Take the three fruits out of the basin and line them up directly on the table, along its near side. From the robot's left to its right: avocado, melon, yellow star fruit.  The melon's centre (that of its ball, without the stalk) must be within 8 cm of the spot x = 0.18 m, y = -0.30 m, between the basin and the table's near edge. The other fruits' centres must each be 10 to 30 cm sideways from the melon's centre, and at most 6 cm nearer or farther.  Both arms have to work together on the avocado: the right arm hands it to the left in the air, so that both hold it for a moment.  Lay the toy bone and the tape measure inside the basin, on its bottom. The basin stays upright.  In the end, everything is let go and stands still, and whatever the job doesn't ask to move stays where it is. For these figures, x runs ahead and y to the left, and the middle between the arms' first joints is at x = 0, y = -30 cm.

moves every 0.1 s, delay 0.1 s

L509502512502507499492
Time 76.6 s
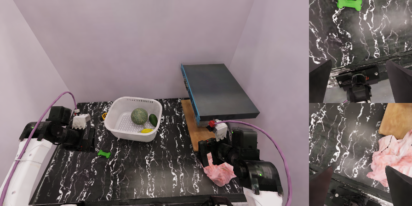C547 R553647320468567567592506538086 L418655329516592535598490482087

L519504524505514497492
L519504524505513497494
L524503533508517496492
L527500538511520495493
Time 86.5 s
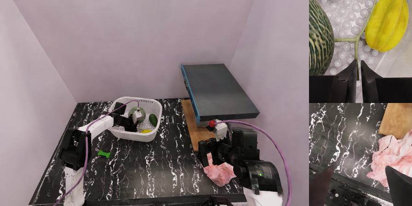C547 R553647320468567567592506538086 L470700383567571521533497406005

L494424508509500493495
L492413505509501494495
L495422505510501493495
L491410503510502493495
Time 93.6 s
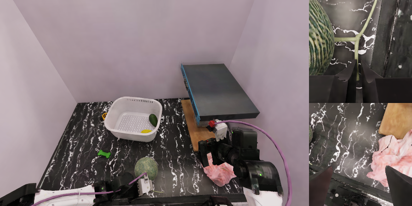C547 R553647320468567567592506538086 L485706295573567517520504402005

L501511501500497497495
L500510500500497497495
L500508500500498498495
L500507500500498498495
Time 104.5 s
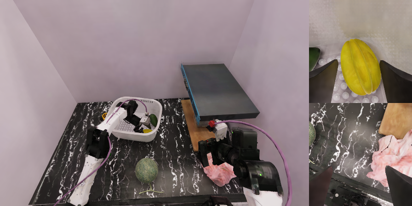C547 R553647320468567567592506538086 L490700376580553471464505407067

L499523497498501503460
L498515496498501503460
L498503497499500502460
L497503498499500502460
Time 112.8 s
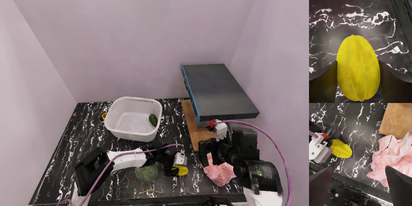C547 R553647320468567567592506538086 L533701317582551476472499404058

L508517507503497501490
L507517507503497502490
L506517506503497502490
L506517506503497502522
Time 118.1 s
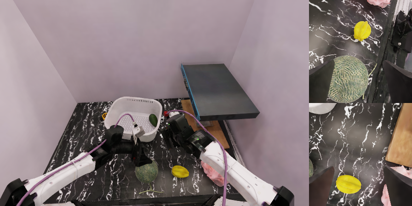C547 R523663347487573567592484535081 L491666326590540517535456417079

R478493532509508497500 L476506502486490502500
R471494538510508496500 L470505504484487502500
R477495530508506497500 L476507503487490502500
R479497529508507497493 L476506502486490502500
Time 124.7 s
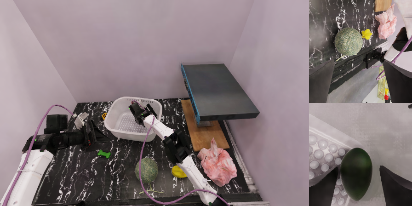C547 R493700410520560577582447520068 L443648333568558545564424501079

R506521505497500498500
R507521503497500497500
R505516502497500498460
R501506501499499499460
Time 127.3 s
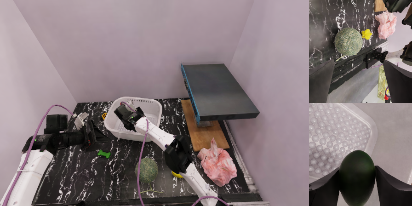C547 R479681387513563576586455523052 L443648333568558545564424501079

R514473499505505500490
R511473500505505501490
R508476501505503502490
R505486501503502501490
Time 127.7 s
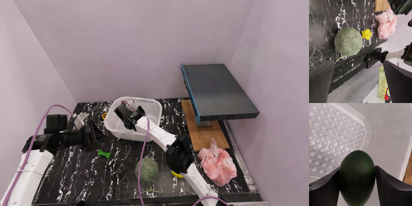C547 R482675387516561578587454518052 L443648333568558545564424501079

R502499501
R499508501
R498512500
R498511500
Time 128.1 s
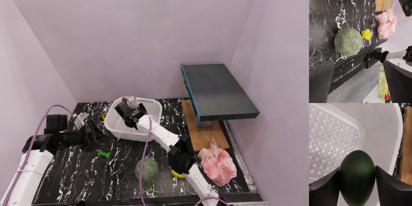C547 R483671387516559579588455515052 L443648333568558545564424501079

R498511500
R498511500
R498511500
R498511500
R498510500
R498510500
R498508500
R498504500
R498500500
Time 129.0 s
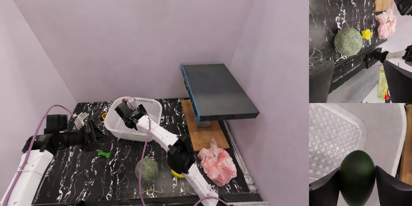C547 R483674387518560578587453516052 L443648333568558545564424501079

R498498501
R498498501
R498498500
R498498500
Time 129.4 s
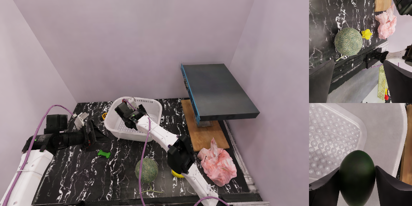C547 R483674387517560578587454516052 L443648333568558545564424501079

R499498500
R497491500498499508490 L508498503501500492500
R496485499497498516490 L515497506503500484500
R496477499496497522490 L523494508504500477500
R497468499497498527490 L527488510507501473500
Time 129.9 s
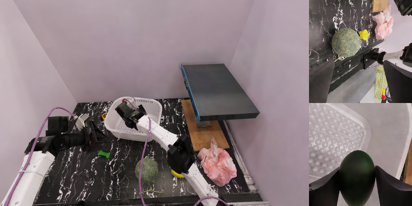C547 R482676387513564576589458520052 L445650333571554545559419503079

R496456498498498531490 L529480513510501471500
R493450497499498534490 L530476514512502469500
R490452494499497534490 L531473514512502469505
R489457491498497533490 L531471514513502469505
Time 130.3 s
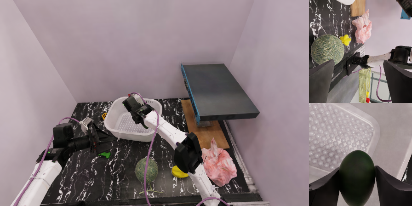C547 R483669387494569572596484523052 L452652336582530549533406503080

R488462487497497533490 L530468513514501469505
R487463485497497533490 L529467513515501469500
R488462482498497534490 L528469514514500468500
R487460480498498535490 L528470514514499467500
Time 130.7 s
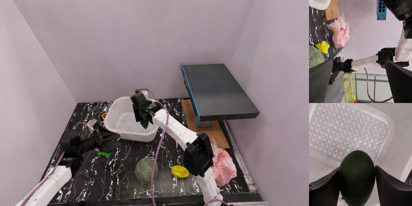C547 R482666383476571567596509525052 L460650339587506549509400497084

R487458477499498535490 L520471511513497473500
R486457476500498536490 L512470506513497480500
R486458474500498535490 L504469503512496486500
R486459473499498535490 L500471502511496491500
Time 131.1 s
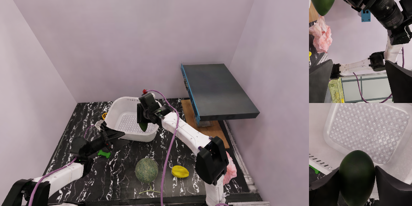C547 R481662376460567563592532524052 L466649341587490548492401494084

R487458474499498536490 L500480502508496494500
R488458475499498536490 L500488503504497496500
R489458476499497536490 L500492504503497498500
R489456477500497535490 L500495504502498499500
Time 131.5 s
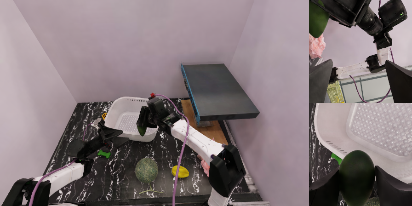C547 R481659367444558560580556521052 L465644341586482549487402487084

R490456478500496535490 L501498503
R492456478499495535490 L501498502
R493455479499495535490 L501499501
R494455480499495535490
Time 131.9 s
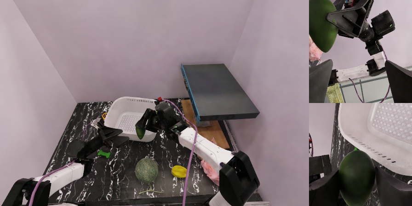C547 R480655361430544557563576518052 L465643341585481550486402486084

R494459485501495527490
R495459485501495526490
R496460487501495524490
R499464485501495523490
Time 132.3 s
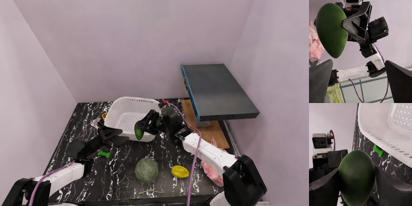C547 R479651357421530554544588515052 L465643341584481550486402486084

R499467488502496518490
R500467488502496517490
R500467488503496517490
R501469486502496517490
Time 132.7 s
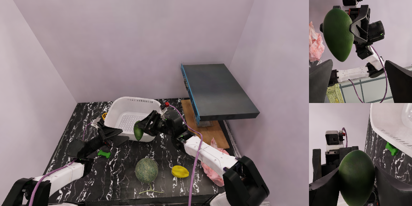C547 R479648355417521552532594513052 L465643341584480550486402485084

R502470486502497518490
R502471488502497516490
R502472490503497512490
R501473493504497509490
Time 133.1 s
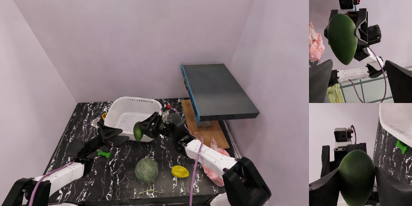C547 R479646353414512550520597511052 L465643341584480550486402485084

R502475494504498507490
R502478494504498506490
R502479494504498505490
R502482495504499504490
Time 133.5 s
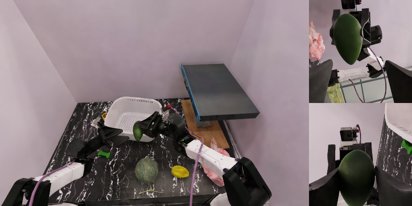C547 R479644353414509550517598512052 L465643341585481550486402485084

R501489497502499503490
R500496499
R500502500
R500504501
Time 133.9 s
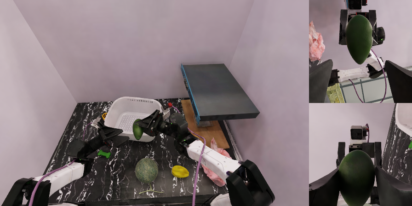C547 R479639351413504549513598515052 L465643341585481549486402485084

R500505501
R500505501
R500505501
R500505501
R500504501
R500504501
R500504501
R500504501
R500504501
R499503501
R500502501
R499502501
R499502501
R499502501
hold
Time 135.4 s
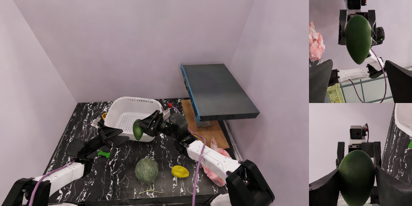C547 R479639351413504549513598515052 L465643341585481549486402485084

hold
hold
hold
hold
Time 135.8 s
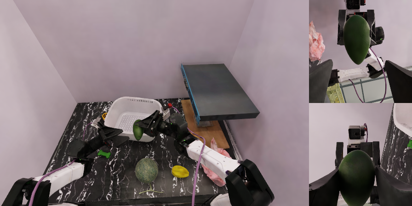C547 R479640351413505549514598514052 L465643341585481549486402485084

L513498502
L524497503
L524497504
L521499507499497499500
L517500510498495499500
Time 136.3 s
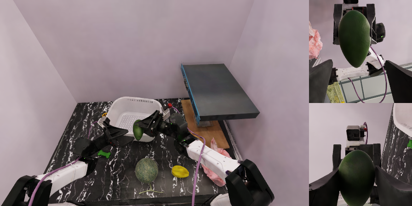C547 R479640351413505549514598514052 L473642340587480545486402485084

L516500510499495499500
L516499508499496500500
L512498508500496500500
L509498508500496500500
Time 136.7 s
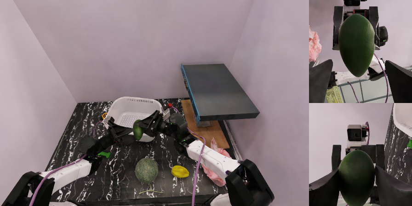C547 R479640351413505549514598514052 L478641342586480547485402486084

L508499507500496500500
L506500505500497500500
L506500505
L506499505
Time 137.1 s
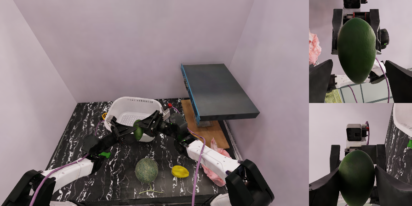C547 R479640351413505549514598514052 L481641342586480548485402486084

L506499504
L504499503
L502500503
L500500503
